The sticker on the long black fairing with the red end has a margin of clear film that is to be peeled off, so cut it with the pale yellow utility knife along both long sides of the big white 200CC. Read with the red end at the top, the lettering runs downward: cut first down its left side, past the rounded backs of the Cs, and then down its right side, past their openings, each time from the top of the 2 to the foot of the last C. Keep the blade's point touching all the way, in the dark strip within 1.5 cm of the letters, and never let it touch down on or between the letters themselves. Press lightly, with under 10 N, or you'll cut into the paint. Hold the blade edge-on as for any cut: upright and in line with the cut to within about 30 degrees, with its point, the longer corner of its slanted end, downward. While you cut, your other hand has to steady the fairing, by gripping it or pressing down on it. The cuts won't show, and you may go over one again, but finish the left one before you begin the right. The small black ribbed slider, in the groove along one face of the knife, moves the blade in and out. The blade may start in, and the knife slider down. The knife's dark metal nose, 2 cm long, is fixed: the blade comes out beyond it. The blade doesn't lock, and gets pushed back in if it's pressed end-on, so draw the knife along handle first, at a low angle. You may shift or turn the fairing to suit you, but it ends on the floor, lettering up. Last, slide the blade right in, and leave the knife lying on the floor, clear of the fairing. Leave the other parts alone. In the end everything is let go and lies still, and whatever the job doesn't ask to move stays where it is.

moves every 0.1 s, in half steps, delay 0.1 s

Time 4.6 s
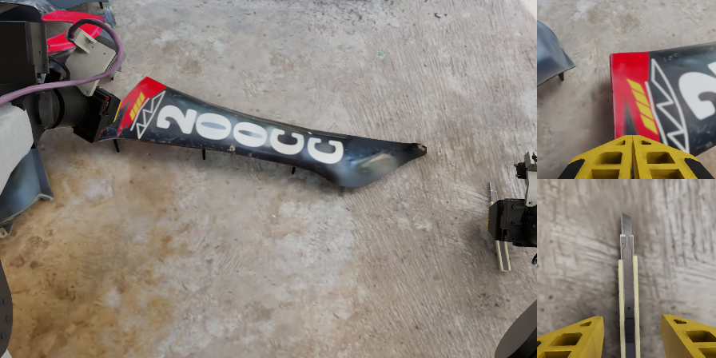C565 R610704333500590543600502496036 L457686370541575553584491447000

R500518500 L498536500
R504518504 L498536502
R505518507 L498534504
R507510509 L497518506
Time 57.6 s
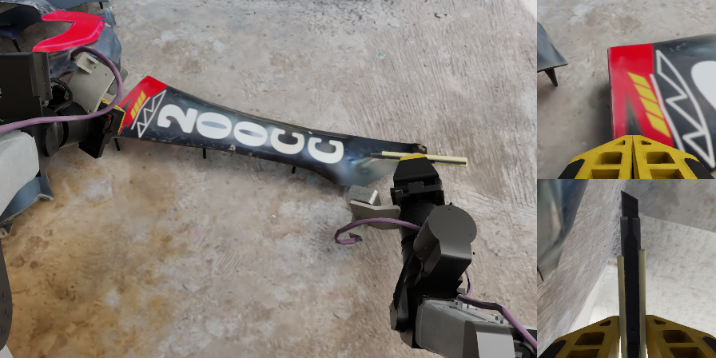C565 R567682347508520598465409522015 L457693371545567560583495444000

L490558467475494507500
L490558467475494507500
R498504500 L490558467475494507500
R498504500 L490558467475494507500
R500504500 L490558467475494507500
R500504500 L490558467475494507500
R500504500 L490558467475494507500
R500504500 L490558467475494507500
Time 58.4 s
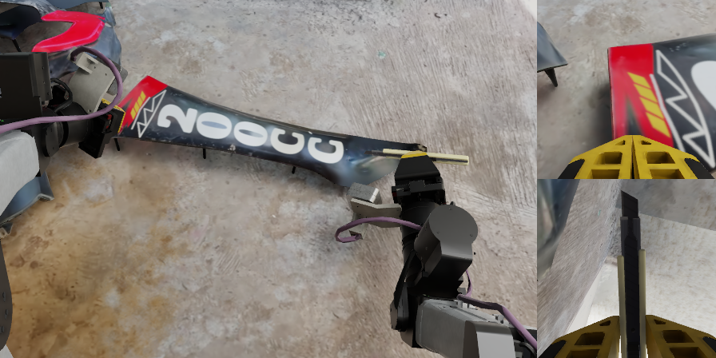C565 R567681348508519598465409521015 L457693371545567560583495444000

R500504500 L490558467475494507500
R500506498 L490558467475494507500
R500506498 L490558467475494507500
R500506498 L490558467475494507500
R500504498 L490558467475494507500
R500504498 L490558467475494507500
L490558467475494507500
L490558467475494507500
L490558467475494507500
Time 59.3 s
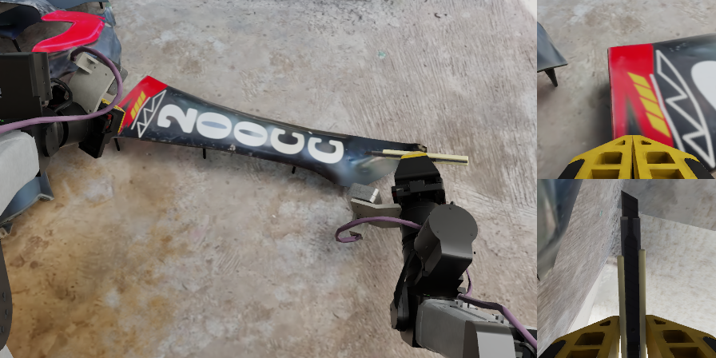C565 R567681348508520598465409522015 L457693371545567560583495444000

R480500520496496504490 L490558467475494507500
R459500541489492507490 L490558467475494507500
R437498557485488508490 L490558467475494507500
R427506560481486510490 L490558467475494507500
R427520552475488509490 L490558467475494507500
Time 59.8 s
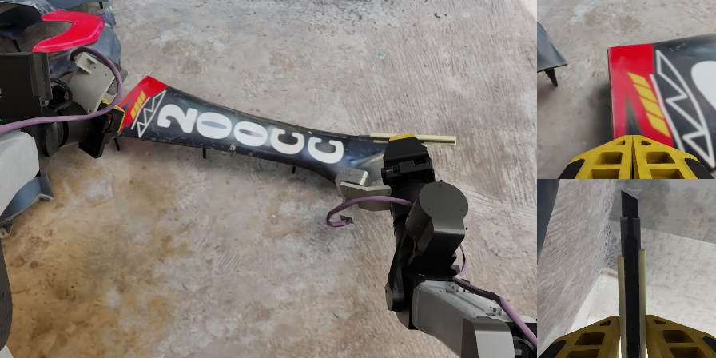C565 R561678355503521598466408521015 L457693371545567560583495444000

R452530531477494507490 L490558467475494507500
R449528526477494505490 L490558467475494507500
R441524525477494505490 L490558467475494507500
R423516535477490505490 L490558467475494507500
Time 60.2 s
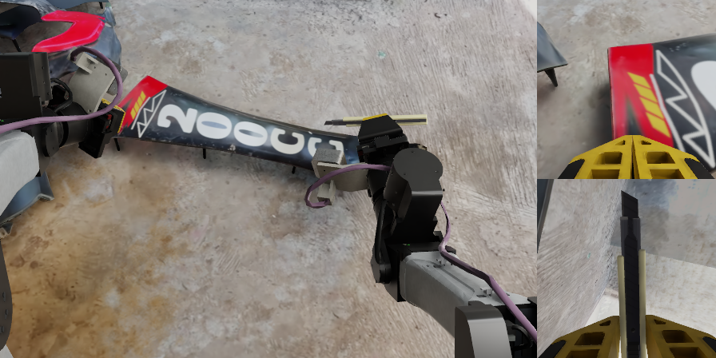C565 R552679361496530595468409527015 L457693371545567560583495444000

R445512526481492504490 L490558467475494507500
R445516520480494502490 L490558467475494507500
R438520517478494501490 L490558467475494507500
R417516522478490501490 L490558467475494507500
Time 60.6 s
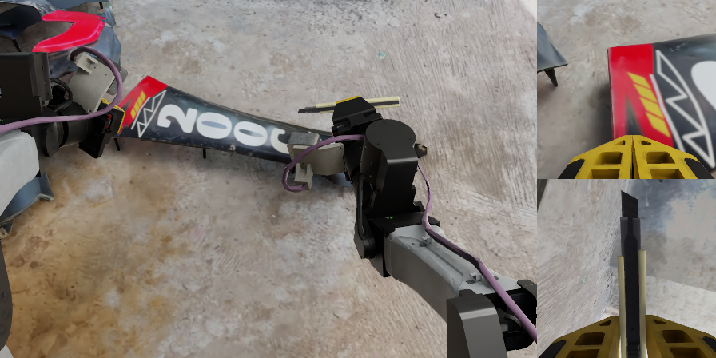C565 R541677366491537593469411532015 L457693371545567560583495444000

R438514515482492502490 L490558467475494507500
R442518513484496500490 L490558467475494507500
R438522515484496500490 L490558467475494507500
R419518523484494500490 L490558467475494507500
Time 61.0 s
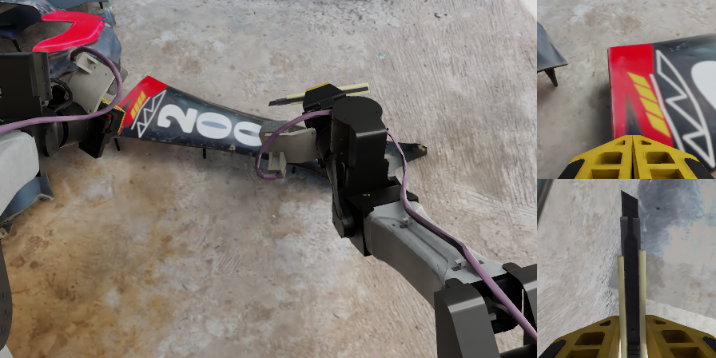C565 R530677370486542590468412536015 L457693371545567560583495444000

R410516526488494501490 L490558467475494507500
R414516526492496501490 L490558467475494507500
R416522526492498499490 L490558467475494507500
R417526524492498499490 L490558467475494507500
